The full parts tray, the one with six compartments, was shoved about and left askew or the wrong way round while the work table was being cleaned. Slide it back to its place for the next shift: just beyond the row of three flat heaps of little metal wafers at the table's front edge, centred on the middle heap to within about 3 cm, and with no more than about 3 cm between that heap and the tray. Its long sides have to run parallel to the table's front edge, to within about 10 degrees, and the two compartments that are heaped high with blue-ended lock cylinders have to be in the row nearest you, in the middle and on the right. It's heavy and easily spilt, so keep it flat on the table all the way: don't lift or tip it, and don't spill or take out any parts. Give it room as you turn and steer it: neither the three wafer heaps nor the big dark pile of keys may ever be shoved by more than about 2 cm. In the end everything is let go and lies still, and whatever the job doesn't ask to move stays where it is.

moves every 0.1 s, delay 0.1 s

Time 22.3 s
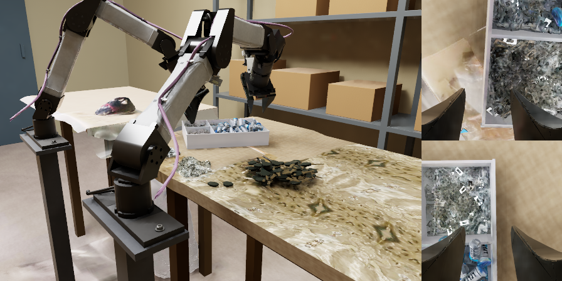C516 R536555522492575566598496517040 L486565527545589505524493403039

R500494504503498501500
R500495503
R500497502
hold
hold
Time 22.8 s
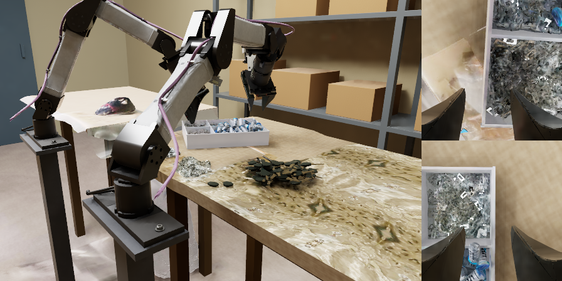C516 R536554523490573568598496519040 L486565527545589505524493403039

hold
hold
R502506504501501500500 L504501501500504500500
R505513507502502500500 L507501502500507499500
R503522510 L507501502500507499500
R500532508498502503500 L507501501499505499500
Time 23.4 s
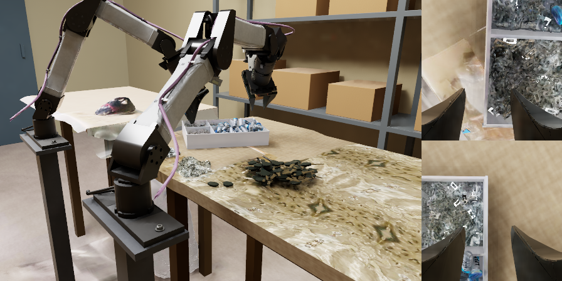C516 R537554526492570571598493519040 L486565527545589504521494402039

R497538507496502504500 L507501500499503499500
R496536509497502503500 L508501501
R497520509 L507501501
R498508507 L507501501
R497500506 L506502501
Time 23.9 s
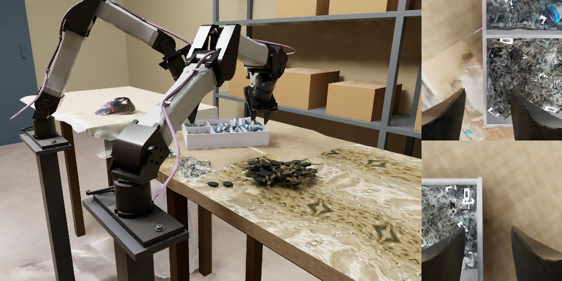C516 R538567527490572569598496518040 L487565527546589503517494402039

R496499505 L504502502
R496500504 L502502502
R495501504 L501501502
R495501503
R495501503
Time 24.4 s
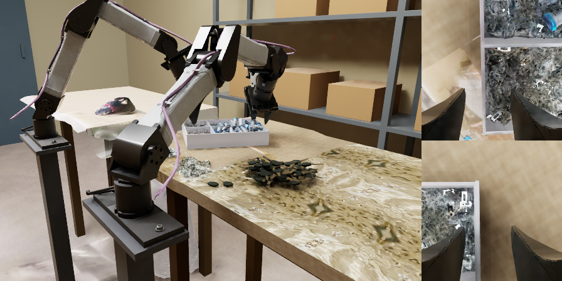C516 R539567528491571569598496518040 L488565527546589502517493402039

R496501503
R497501502
hold
hold
hold
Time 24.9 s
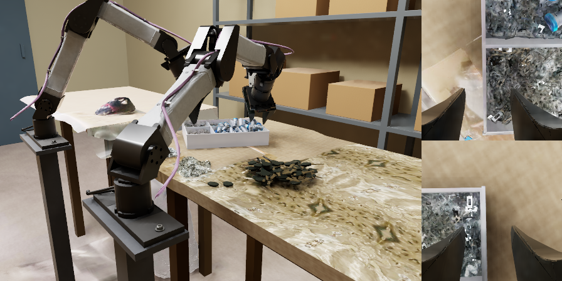C516 R538567529491572569599496516040 L488565527546589502517493402039

hold
hold
R500499500500500500461 L500500500500500500461
R500499500500500500461 L500500500500500500461
R500500500500500500483 L500500500500500500483
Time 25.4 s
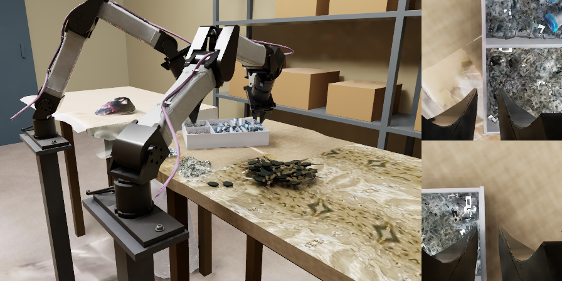C516 R537567529490572569599498517003 L488565528546589503517494402003

R504500500 L500500498
R504500500 L500500498
R503500500
R504499497500501499498 L499499507501498500498
R505498494499502500498 L499498516504497501498
R507499487497508501498 L500497525507501500498
R509500481494513502498 L501496535509505500498
R507502470492522503498 L507495535509515498498
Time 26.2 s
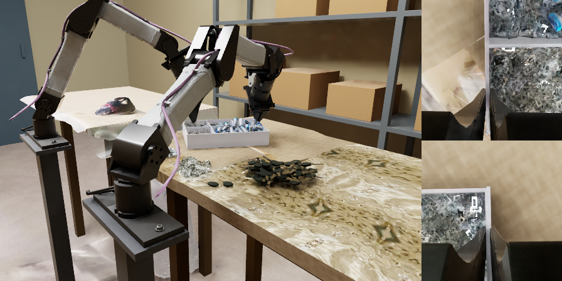C516 R537567529491572569599498515003 L488565528546589502516494401003

R505504459489528504498 L511495534509523497498
R500505448487533506498 L516494529509530495498
R496505443487535507498 L520493525508533494498
R491505443489535508498 L524492524509534493498
R487504445491535509498 L527491524510535493498
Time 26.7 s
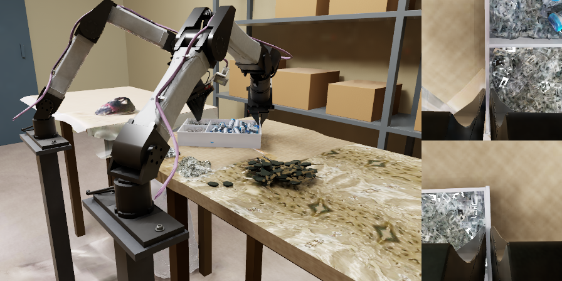C516 R539567517514576564598500479003 L494565534546588486481494402003

R479506444493534510498 L527493510508536493498
R471506443494533510498 L525494497506537493498
R464506442495531509498 L517495483503534494498
R461505443496528508498 L510496472500532495498
R459505443497526508498 L505496467499529496498
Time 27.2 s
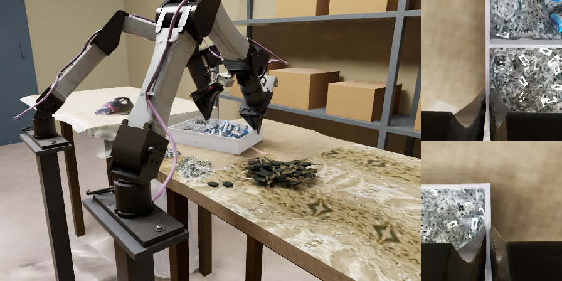C516 R534568499534578552582502443003 L499565533539588471443498418003

R458504445498524507498 L502496464499527497498
R461504452499520506499 L500496464498523498498
R464504459499516506498 L499496466497519498498
R471503472500509506498 L499496473497513498498
R476503480500505506498 L499496477496509499498
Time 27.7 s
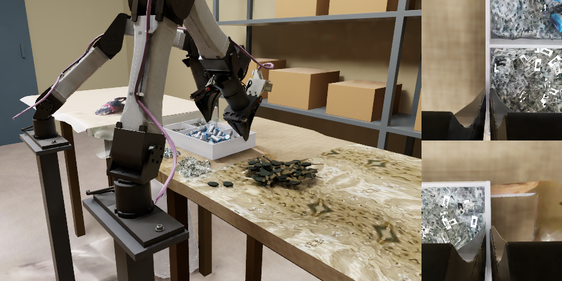C516 R525568484545579542566502425003 L500565526532588464426499433003

R480503486500502505498 L498496481496507500498
R482503489500501505498 L498496483496505500498
R489500493501502504538 L498499491498503500538
R496498496502502502538 L498501498500502500538
R495494495501502502525 L497497500501502501525
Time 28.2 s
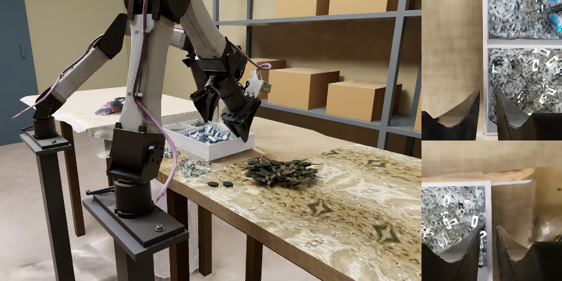C516 R524568483545579541564503423039 L499565525531587462424499435039

R494491494 L496494500
R491480491 L496483502
R489469490 L495475504
R487452492504501500510 L495464507501501499510
R487441495506501499510 L495459511501501498510
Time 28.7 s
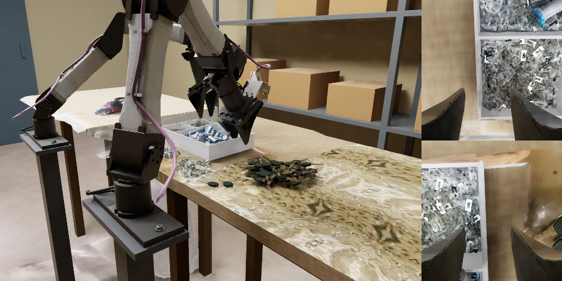C516 R521565479543582537564502423044 L497557524528588462423497436043

R487438491506501499540 L490458508501500498540
R488440486505501499538 L486461503501501498538
R489450483504501499523 L482467497500501499522
R489458483505501499500 L483463495501501497500
R491472488504501499500 L487466497501501495500
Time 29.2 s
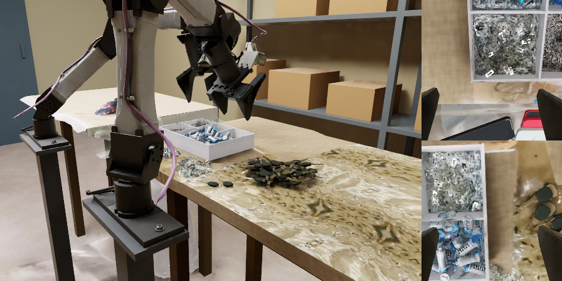C516 R518546475544581540564503423087 L492546526527588462424495435086

R493482492 L490472498501501495500
R494490494 L492483498
R494492494 L493491498
R494492494 L493493498
R494492494 L493492498
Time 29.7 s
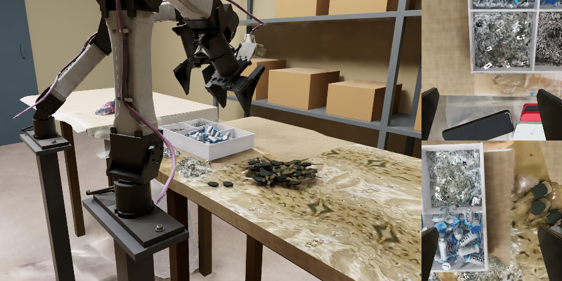C516 R517544474545580541563504423087 L491541526529588462424498435086

R495492496 L496491499
R497496497 L498490500
R498501498 L499494500
R499502498
R499503498
